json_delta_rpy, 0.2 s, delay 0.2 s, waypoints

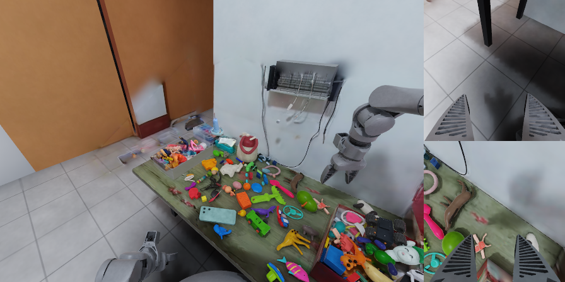R 571 -506 122, 17 -15 -97, -11 -99 13, 88. L 403 249 -169, 48 0 -88, 0 -100 0, 119. Base. Camera 40 24 670, 84 0 -54, 0 -100 0

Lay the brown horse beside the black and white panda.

{"right": {"position": {"x": 47.1, "y": 83.6, "z": 5.8}, "rotation": {"roll": 3.9, "pitch": -4.2, "yaw": -5.9}, "grip": 0.75}, "left": {"position": {"x": 0.8, "y": 0.6, "z": 0.0}, "rotation": {"roll": 0.2, "pitch": -0.1, "yaw": 0.0}}, "base": {"forward": -0.3, "left": 0.2, "turn_left": 0.0}}
